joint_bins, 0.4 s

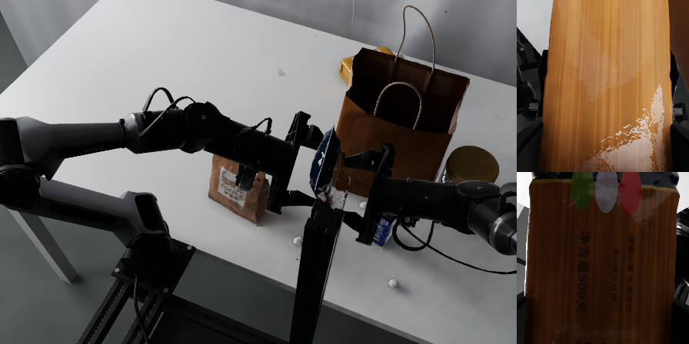R joints 37 78 -36 90 46 34, 166 16 208, 5 92 -38, -92 -11 -38, 78. L joints -44 52 -32 -69 29 -80, 147 31 250, 27 -86 -44, 93 10 36, 78. Camera -323 -75 933, 52 25 -82, 43 -90 -1

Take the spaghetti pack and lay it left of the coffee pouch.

129 128 128 128 128 128 255 128 129 130 129 128 129 95
